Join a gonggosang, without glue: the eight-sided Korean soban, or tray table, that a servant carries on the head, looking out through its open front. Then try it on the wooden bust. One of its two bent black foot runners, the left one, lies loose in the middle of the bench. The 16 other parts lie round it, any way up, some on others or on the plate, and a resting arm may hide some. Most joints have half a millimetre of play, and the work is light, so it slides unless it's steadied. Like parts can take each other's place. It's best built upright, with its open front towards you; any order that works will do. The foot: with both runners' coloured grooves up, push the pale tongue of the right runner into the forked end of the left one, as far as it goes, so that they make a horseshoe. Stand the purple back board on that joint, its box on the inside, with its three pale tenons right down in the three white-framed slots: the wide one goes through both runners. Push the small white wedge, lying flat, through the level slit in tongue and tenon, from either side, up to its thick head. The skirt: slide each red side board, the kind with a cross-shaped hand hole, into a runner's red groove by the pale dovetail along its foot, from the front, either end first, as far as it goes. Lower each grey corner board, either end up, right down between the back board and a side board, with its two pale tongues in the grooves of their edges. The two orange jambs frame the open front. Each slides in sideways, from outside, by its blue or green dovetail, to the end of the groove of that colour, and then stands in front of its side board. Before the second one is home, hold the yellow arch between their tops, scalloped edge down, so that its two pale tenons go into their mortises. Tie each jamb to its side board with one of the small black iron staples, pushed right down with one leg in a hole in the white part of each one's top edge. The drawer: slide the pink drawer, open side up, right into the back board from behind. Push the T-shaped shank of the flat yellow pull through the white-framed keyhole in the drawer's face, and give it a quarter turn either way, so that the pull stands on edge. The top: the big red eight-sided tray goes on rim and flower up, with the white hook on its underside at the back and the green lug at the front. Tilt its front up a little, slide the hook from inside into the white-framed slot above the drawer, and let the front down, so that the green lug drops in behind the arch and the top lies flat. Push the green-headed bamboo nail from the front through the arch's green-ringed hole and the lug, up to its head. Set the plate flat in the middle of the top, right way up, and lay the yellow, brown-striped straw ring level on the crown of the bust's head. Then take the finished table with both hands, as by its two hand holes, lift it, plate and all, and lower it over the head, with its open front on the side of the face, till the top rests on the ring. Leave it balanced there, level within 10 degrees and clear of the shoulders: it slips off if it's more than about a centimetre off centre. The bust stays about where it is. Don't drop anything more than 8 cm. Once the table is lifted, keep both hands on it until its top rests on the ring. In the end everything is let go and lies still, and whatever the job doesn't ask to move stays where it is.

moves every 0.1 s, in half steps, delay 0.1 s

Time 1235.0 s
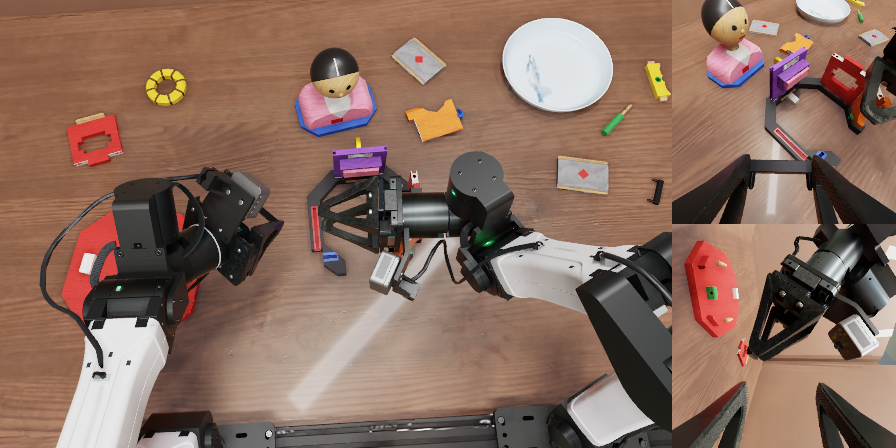C571 R494667308400507498493400499047 L476673310561558553571490430042

L538432487526566493490
L531438496531550494490
L526440500532548492490
L522444495526550493490
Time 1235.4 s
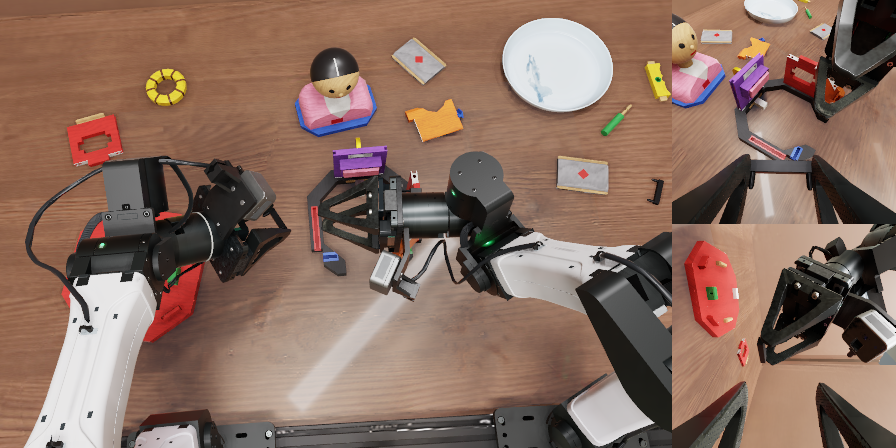C571 R494667308400507498493400499047 L479669307574557535550488414042

L517450501526540493490
L515456507532532492490
L513466503525526491490
L511474499519524492490
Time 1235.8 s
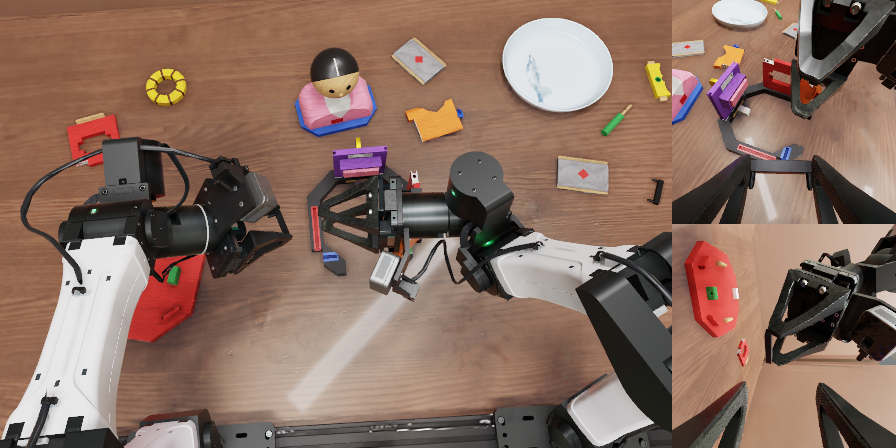C571 R494667308400507498493400499047 L480667305579556524536489407042

L512476502517520491490
L509472507519514492490
L508466509519510492490
L507464511517508491490
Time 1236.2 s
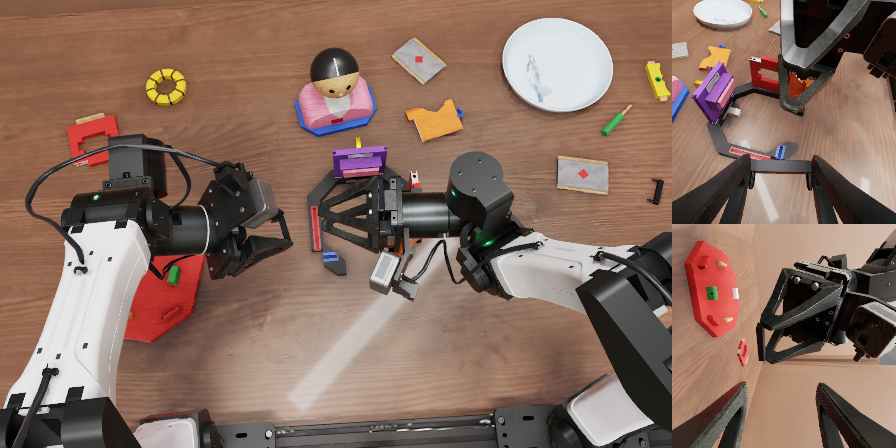C571 R494667308400507498493400499047 L480669304582555517527490404042

L507466511515506491490
L507468511515504491490
L507466511513504493490
L508472506511502493490
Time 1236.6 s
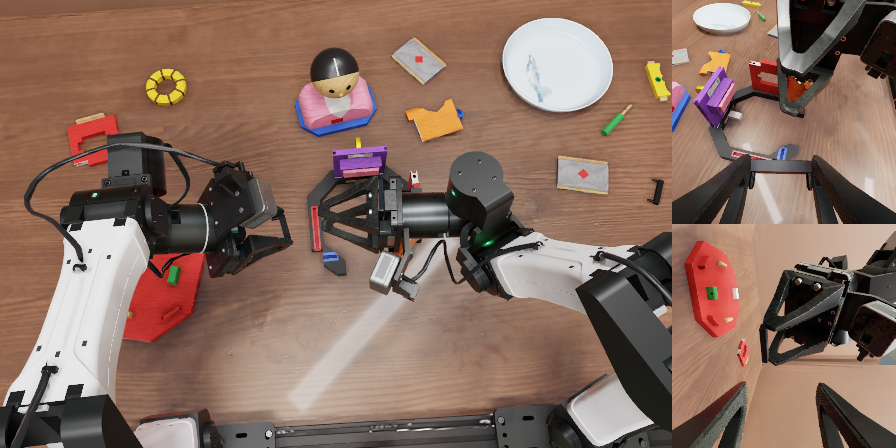C571 R494667308400507498493400499047 L480668304583554517525492404042

L505478504509502495490
L503488500
L501492498
L500494500
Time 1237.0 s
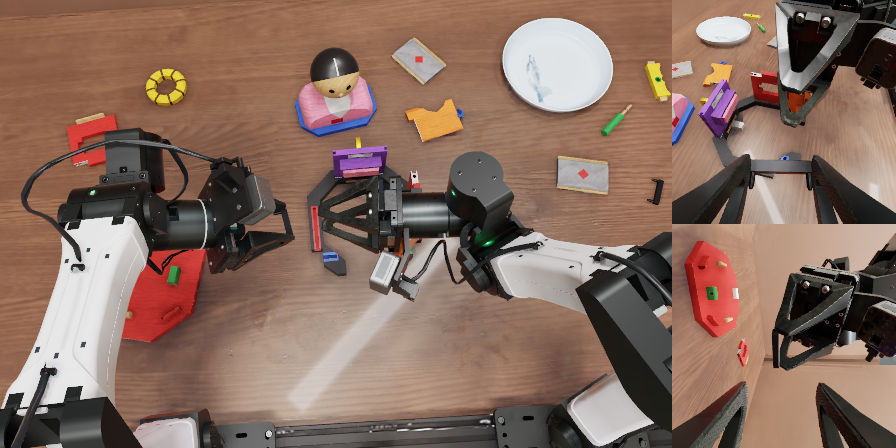C571 R494667308400507498493400499047 L481665305584551518524494403042

hold
hold
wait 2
R488506498499502507500
R476510499497506513500
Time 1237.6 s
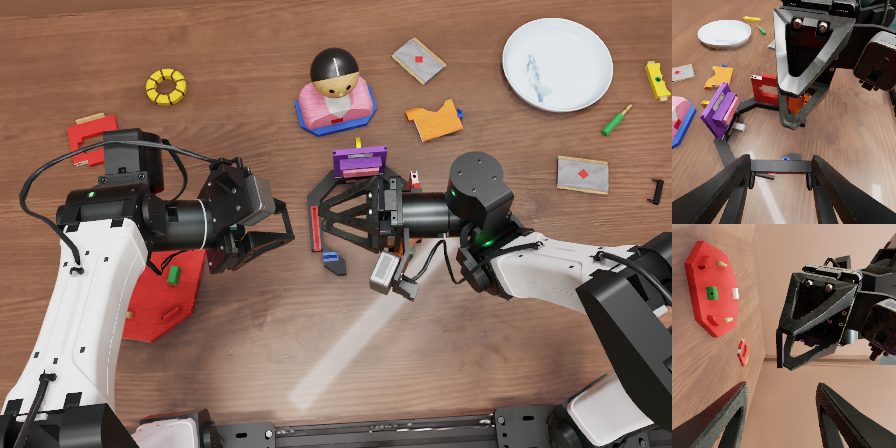C571 R493666308400506498494400498047 L481665305584550518524495403042

R466516501491506508500
R467514507488506503500
R474498510494506501500
R476488514500506503500
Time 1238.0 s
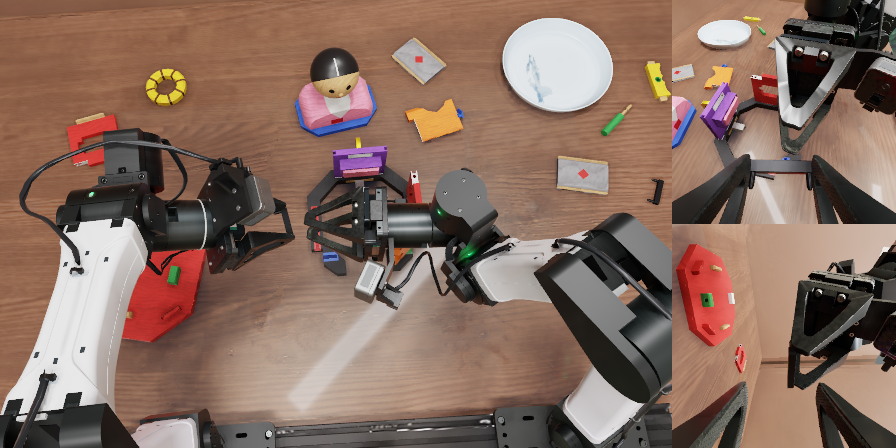C571 R489670306400502498498400501047 L481665305584550518524495403042

R476480517503506505500
R475478519505504504500
R478478518505504504500
R478478515506504505500
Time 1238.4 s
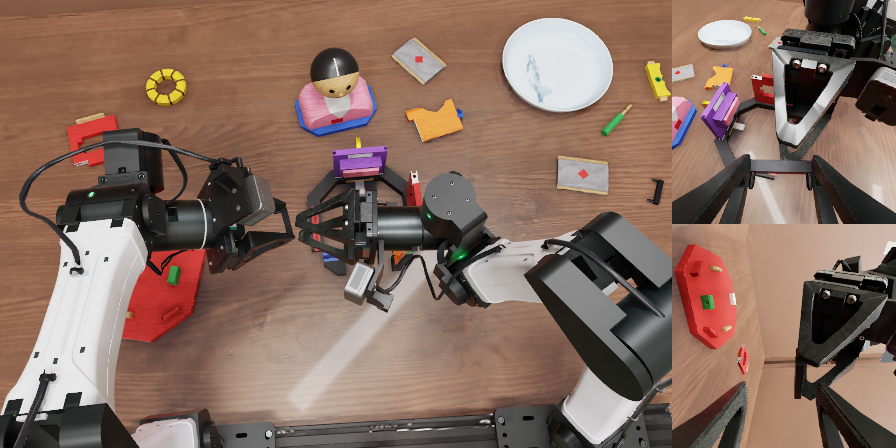C571 R486671306400503499497400503047 L481665305584550518524495403042

R477480513506502505500
R479480514505502504500
R485476516506502505500
R490478515506504505500
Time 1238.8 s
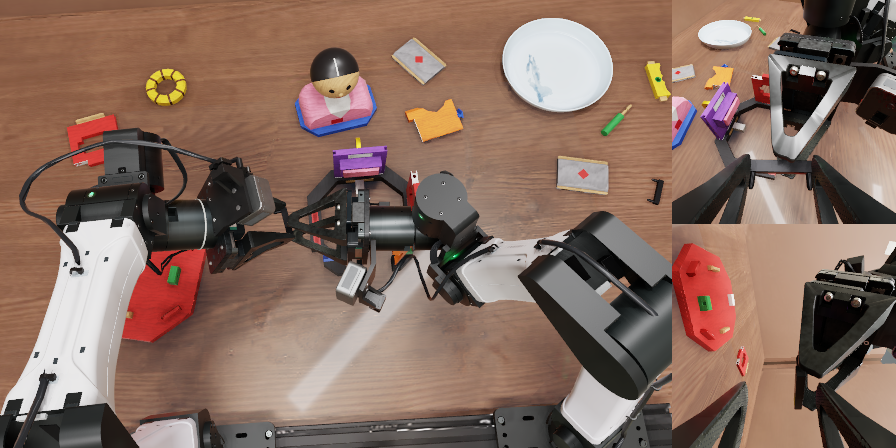C571 R484670306400503499497400503047 L481665305584550518524495403042

R492480514505502504500
R492480514505502504500
R493480512505502504500
R494484511
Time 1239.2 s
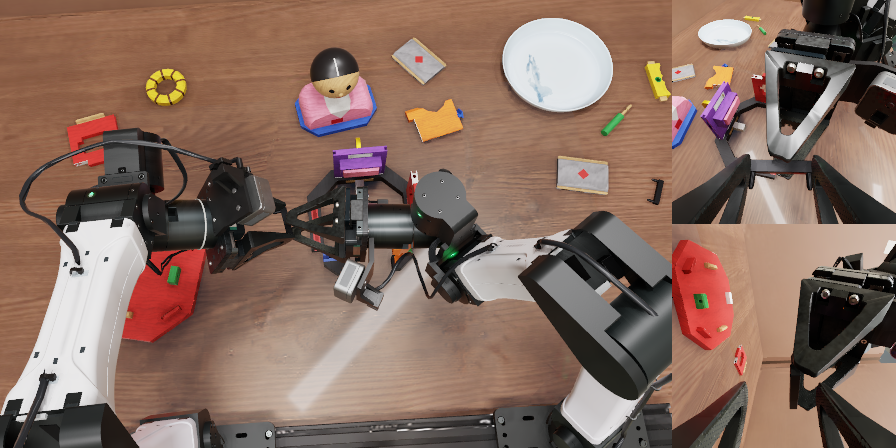C571 R483669307400502500498400502047 L481665305584551518524495403042

R498490506
R498494503
R499496502
hold
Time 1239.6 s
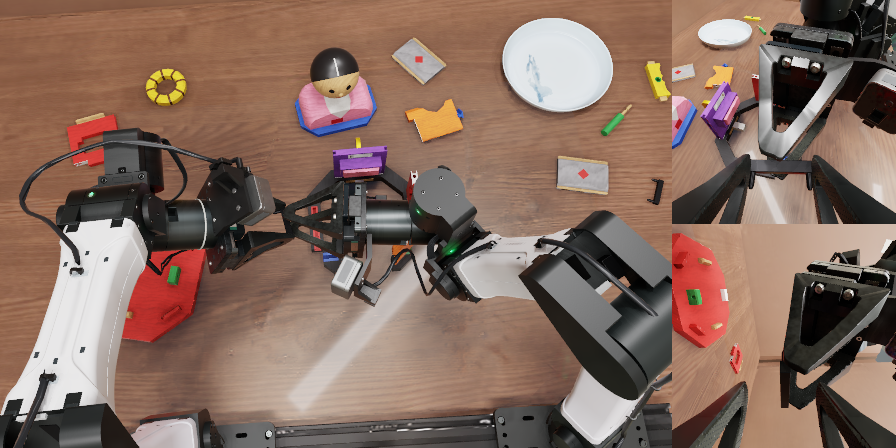C571 R483668308400501500499400501047 L481665305584551518524496403042

hold
hold
R500498500502500501460
R500498500502500501460
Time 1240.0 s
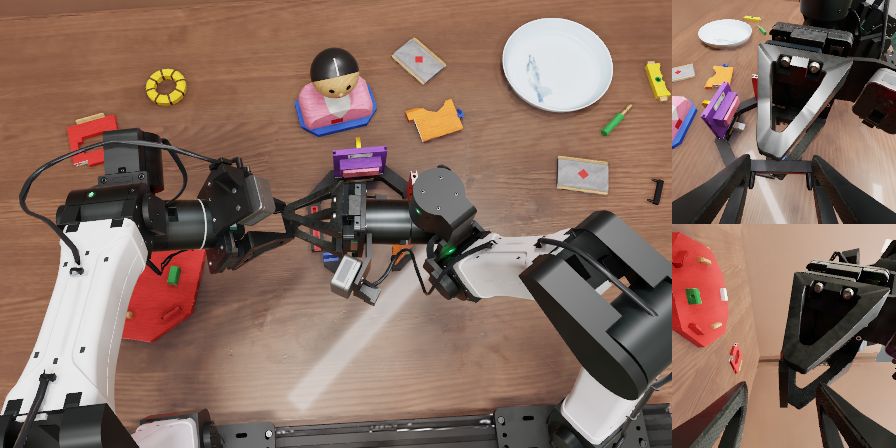C571 R483668308400501500499400501036 L481665305584551518524496403042

R500498500500500500475
R501500498500500500494
R501500498500500500495
R500500500500500500495
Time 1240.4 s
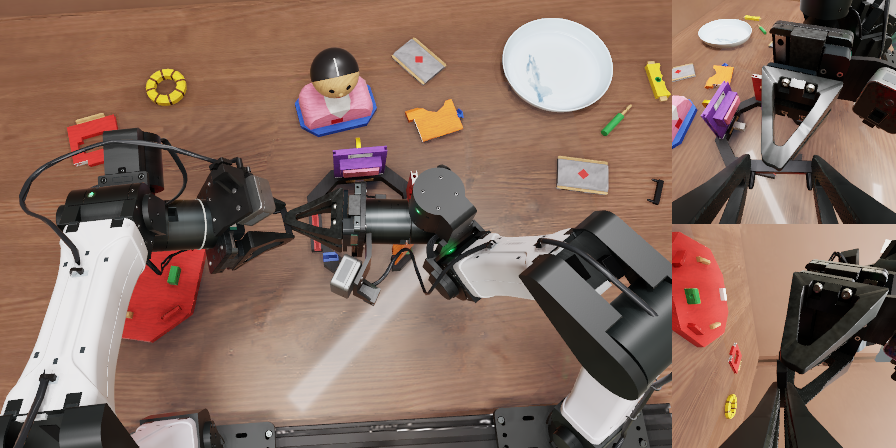C571 R482668308400501500499400500005 L481665305584551519524495403042

R501500498500500500495
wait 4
L500500500498500499528
L500500500498500499528
L500500500500500500523
hold
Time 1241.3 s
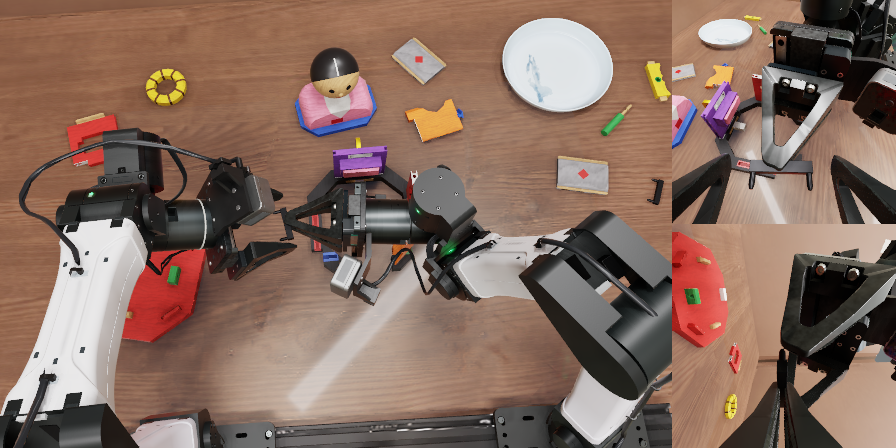C571 R482668308400501500499400500005 L481665305584551519524495403068

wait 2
L497496498
L491494495
L481488492
L475480493
L468474498504504501500
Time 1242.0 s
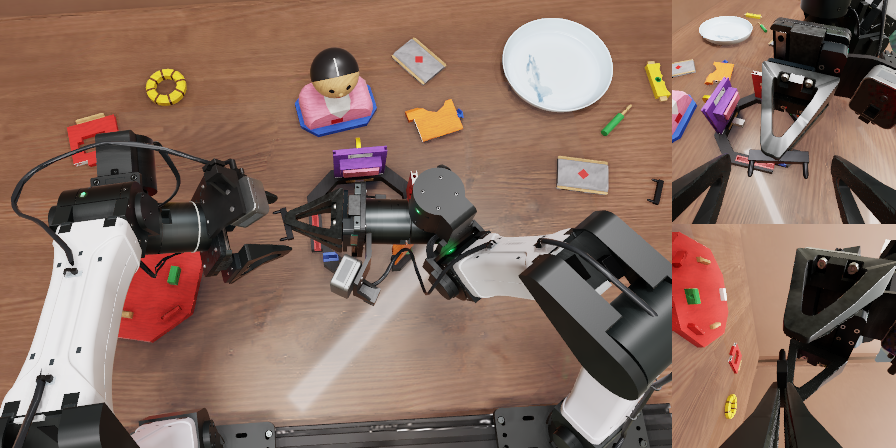C571 R482668308400501500499400500005 L479664304584551519525493404069

L464474497506506499500
R507494501502504491496 L475488503507506501500
R513488503503508480496 L488498506510506500500
R523480503510512472496 L500502503506504499500
